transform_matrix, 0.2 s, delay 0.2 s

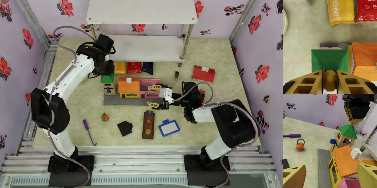R 268 -54 163, 21 97 -9, 92 -16 36, 60. L 389 156 186, 38 -1 -93, -2 -100 0, 14. Camera -166 -4 952, 49 -1 -87, -1 -100 0
right matrix: -0.334 0.919 0.211 0.268 0.161 -0.165 0.973 -0.054 0.929 0.359 -0.093 0.163; gripper: 0.060
left matrix: 0.925 -0.025 0.379 0.389 -0.022 -1.000 -0.011 0.156 0.379 0.002 -0.925 0.186; gripper: 0.014

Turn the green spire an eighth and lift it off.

right matrix: -0.335 0.918 0.211 0.268 0.161 -0.165 0.973 -0.054 0.929 0.360 -0.092 0.163
left matrix: 0.918 -0.119 0.378 0.389 -0.110 -0.993 -0.045 0.156 0.381 0.000 -0.925 0.186; gripper: 0.000
